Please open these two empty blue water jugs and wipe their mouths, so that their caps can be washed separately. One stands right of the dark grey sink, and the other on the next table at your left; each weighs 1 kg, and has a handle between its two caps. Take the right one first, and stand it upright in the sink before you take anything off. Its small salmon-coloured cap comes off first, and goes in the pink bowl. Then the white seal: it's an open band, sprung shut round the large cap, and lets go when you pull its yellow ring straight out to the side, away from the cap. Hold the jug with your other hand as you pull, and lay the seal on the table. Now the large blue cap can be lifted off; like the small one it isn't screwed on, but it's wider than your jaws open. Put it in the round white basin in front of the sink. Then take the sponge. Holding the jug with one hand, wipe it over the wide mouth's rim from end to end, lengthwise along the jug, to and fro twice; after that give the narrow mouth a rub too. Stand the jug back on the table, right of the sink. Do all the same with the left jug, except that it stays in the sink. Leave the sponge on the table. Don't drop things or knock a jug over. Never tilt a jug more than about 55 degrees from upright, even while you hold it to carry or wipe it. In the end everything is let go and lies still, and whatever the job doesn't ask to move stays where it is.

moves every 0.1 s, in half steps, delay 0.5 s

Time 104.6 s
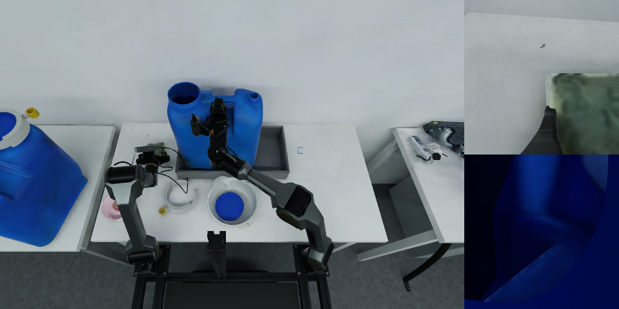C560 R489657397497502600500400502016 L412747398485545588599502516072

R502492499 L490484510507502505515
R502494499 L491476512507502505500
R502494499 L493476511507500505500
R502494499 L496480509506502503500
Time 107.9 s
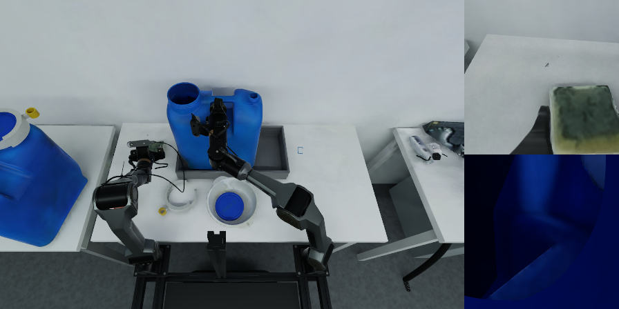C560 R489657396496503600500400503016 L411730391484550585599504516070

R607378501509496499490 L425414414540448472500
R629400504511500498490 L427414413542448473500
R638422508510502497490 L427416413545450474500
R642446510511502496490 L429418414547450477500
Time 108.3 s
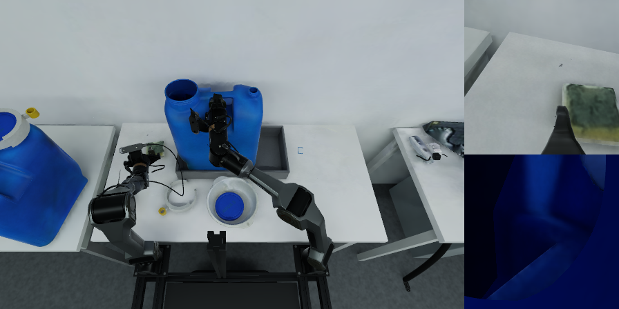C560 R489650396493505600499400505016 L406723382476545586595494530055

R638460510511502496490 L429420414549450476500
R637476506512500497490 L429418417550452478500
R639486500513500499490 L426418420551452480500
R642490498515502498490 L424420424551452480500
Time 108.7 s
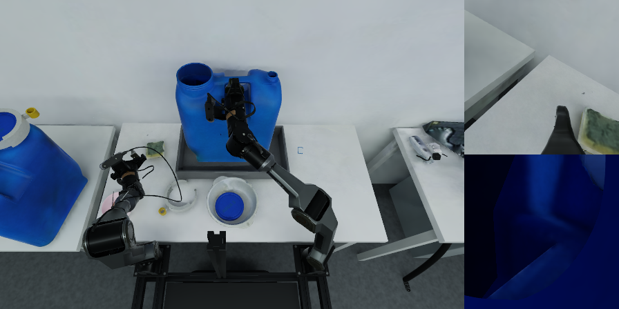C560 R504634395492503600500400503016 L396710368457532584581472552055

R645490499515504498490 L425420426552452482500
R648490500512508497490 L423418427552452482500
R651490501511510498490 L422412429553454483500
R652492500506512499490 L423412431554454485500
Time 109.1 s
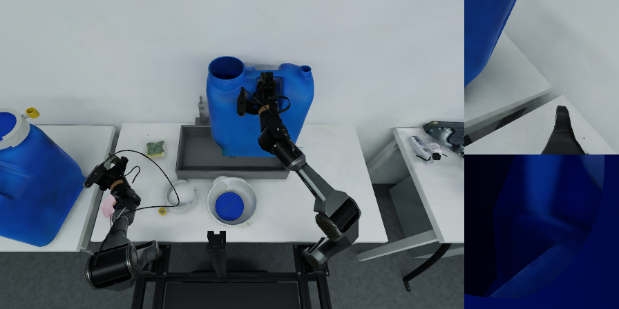C560 R528630398497501600498400501016 L385697355438518576559447561055

R654494499504514500490 L423416431554454485500
R654494499504514502490 L421418432552452486500
R656494498502516503490 L420420433552452486500
R658494497500516504490 L417420437552454486500
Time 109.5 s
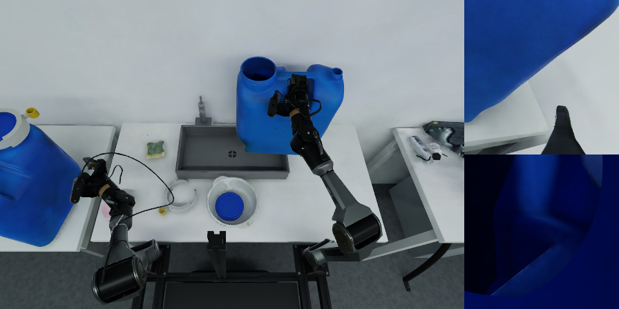C560 R553632399501496600497400496016 L373686343421508561536425556055

R655494496501516506490 L414426443552454486500
R659494498500516507490 L421436451547458489500
R661494502501516509490 L428444456542462492500
R640510502501510509490 L446460467531472494500
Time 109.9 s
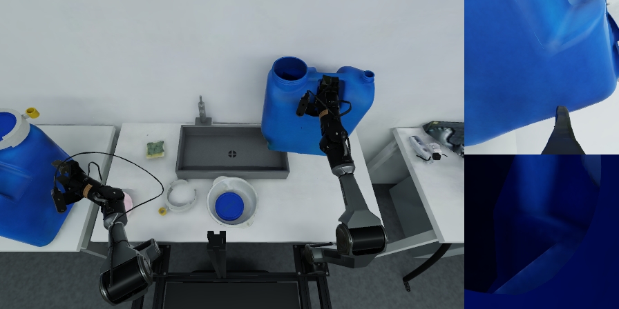C560 R577634401508495600495400496016 L361673332409501541516409538055

R618526501501504509490 L461472476521480497500
R574548501503500510490 L477486488511490498500
R541562499507498512490 L485492495504494500500
R520568498510502513490 L488496500
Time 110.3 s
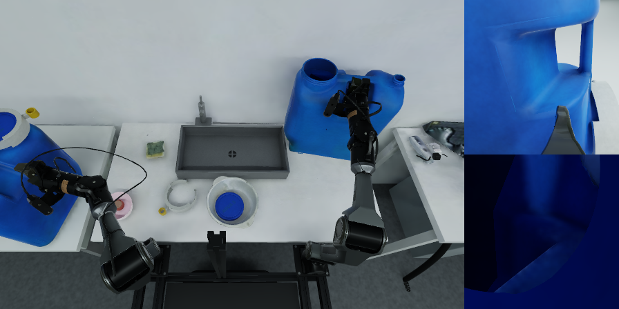C560 R602636401515498599495400499016 L349661323402500517502401512055

R509564499511502512490 L490496503
R506542499515502510490 L492496502
R501520497516502507490 L492496502
R495502499516498504490 L493498500
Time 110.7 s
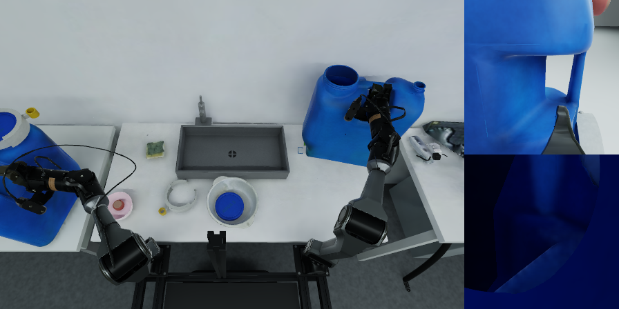C560 R620644401519503598494400504016 L344657319400501508499400500055

R492506502514496504490 L495498499
R492504502512496505490
R495502503509496504490
R495500503507496505539
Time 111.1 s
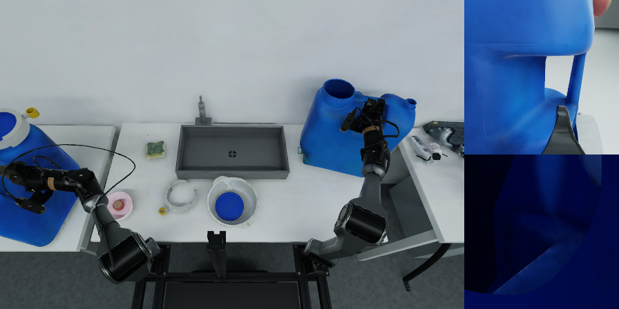C560 R623659401523505597498400506016 L343657320400501507499400499055

R495500503507496505539
R496504505506496506529
R500516507503496510509
R504524507502498511500
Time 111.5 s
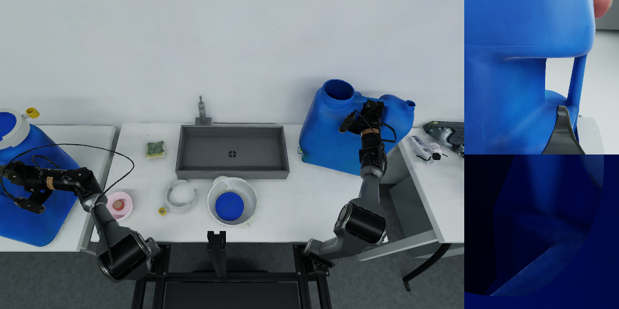C560 R623659400523502597498400502016 L342657320400501506499400499055

R504524507499498510500
R506524506498500508500
R506524503496502505500
R508522502495502503500
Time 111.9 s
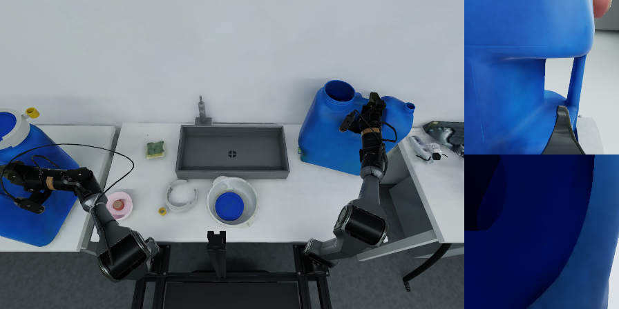C560 R621656400522498598494400499053 L342657319400501506499400499055

R508522502494504501500
R506520503494502501500
R505518501494502501500
R506512499
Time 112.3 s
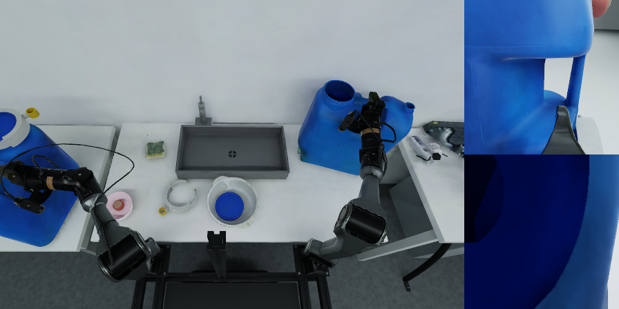C560 R621656400520495598497400496054 L342657319400501506499400499055

R503508501
R502506499
hold
hold
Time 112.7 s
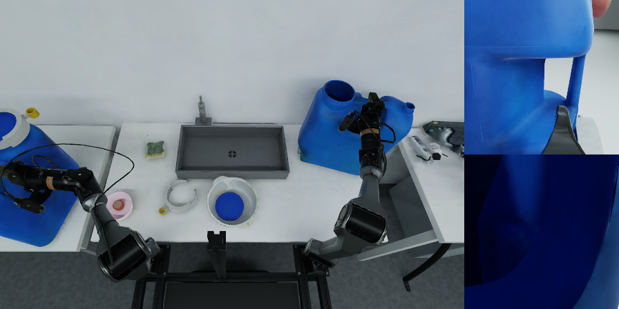C560 R621657401520496598498400496054 L342657319400501506499400499055

hold
hold
hold
R497498488 L490500503
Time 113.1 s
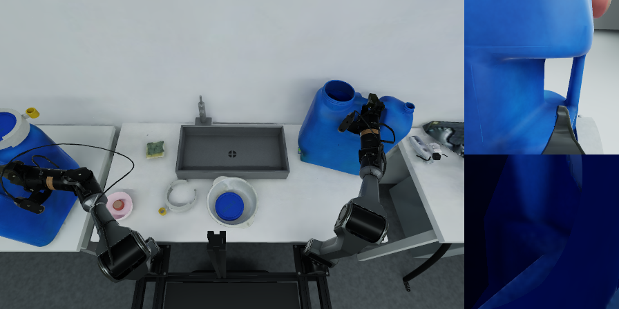C560 R621658401521498598499400498054 L342657319400501506499400499055

R495498475 L480500505
R491496457 L457498509498500501500
R490488439 L440498516
R487484422 L427498521
R484484412 L422498524502506499500
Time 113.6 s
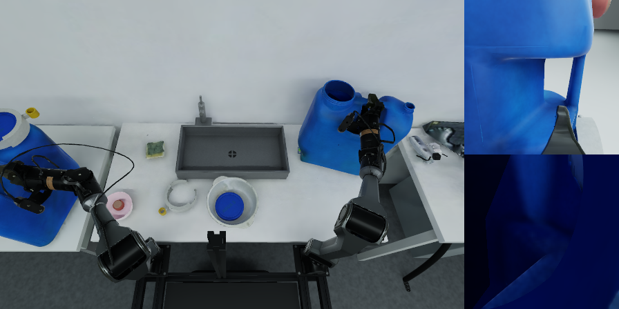C560 R621659401520498598499400498054 L342657319400501506499400499055

R475484397505498501500 L430498522502506499500
R468484385506500506500 L438498520502506499500
R454482400511504526500 L450498517502506499500
R441484421514508545500 L458498515503506501500
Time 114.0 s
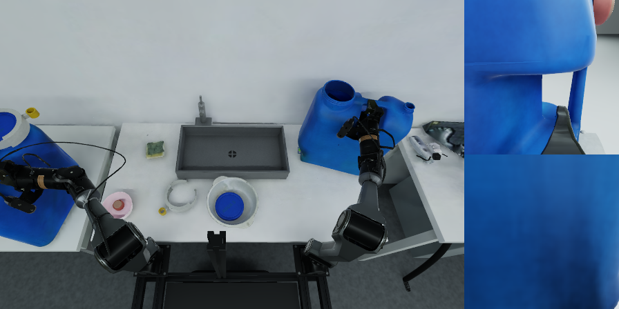C560 R620660394521500598500400500054 L335656319400500503500400501055

R439484447513508559500 L467500515
R443488461511506570500 L473500513
R445488469506502575500 L485500511
R447490473505500576500 L493500508
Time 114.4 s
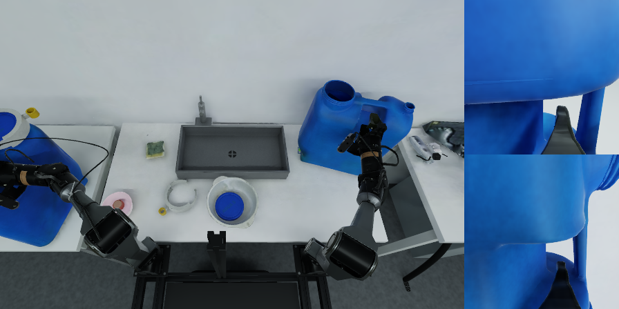C560 R616659377522499598503400499054 L323656322400500505500400501055

R446486474504498574500 L500500507
R446480474503498572500 L501500506
R446478474501498573500 L501500506503502498460
R446478474499498574500 L501500506503502498460
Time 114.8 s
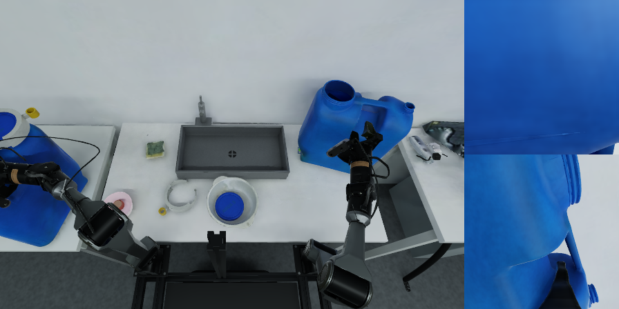C560 R606657369525501597532406493054 L317656323400500506500400501055

R446480474495498572500 L500500504502502499460
R446480474491498572500 L504492502503502501479
R446482474486496571500 L505486501501502502485
R444484475483494570500 L505486501501502502485
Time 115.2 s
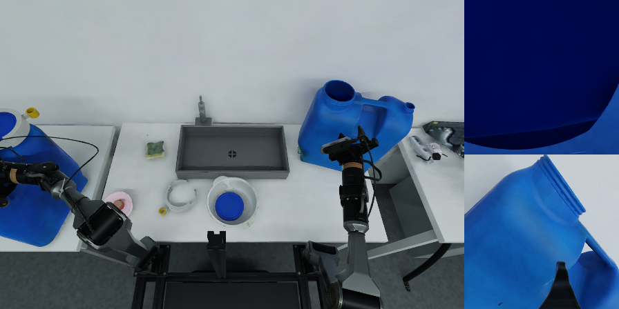C560 R596657365523511597566425493054 L316656323400500506500400501048

R442486476479492568500 L505486501501502502485
R441488478476490562500 L505488501
R453490483480490549500 L504488500
R463494489485492534500 L504488500
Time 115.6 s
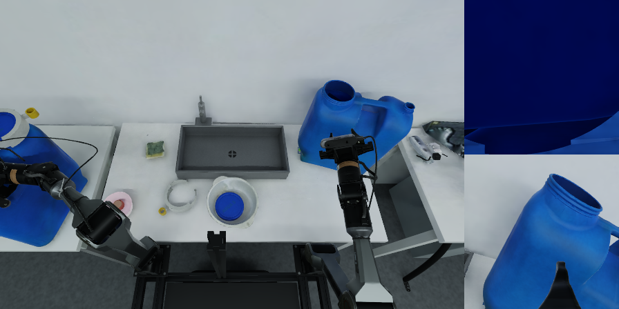C560 R588655362516523596590456495054 L315658324400502506498400500016

R479496496491496517500 L504490500
R491494501497498506500 L503490501
R497492502 L502490499
R498492504 L502492499
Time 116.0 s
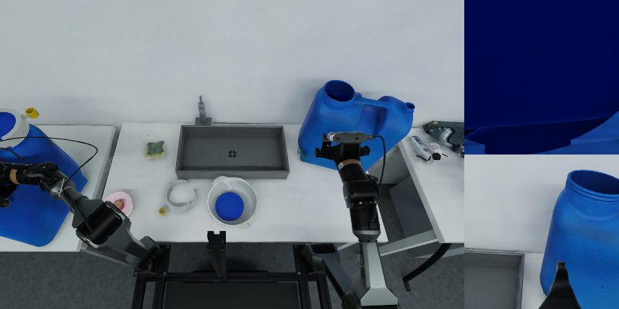C560 R579652357502537593600492501054 L315658324400502506498400500016

R498492504 L502492499
R498492504 L502492499
R498492501 L502494499
R500494500 L502494499
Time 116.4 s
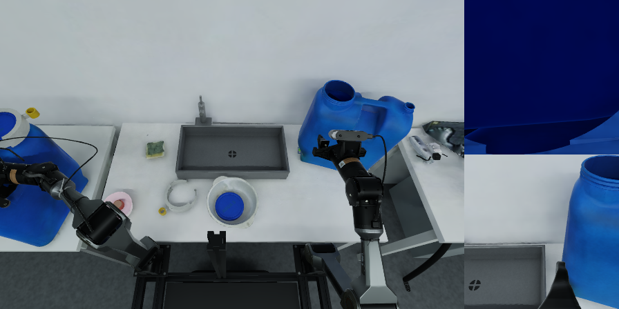C560 R576652355496542591600503503054 L316658324400503507497400501016

R501498502 L502494499
L502494499
L502494499
L502496499
L502496499
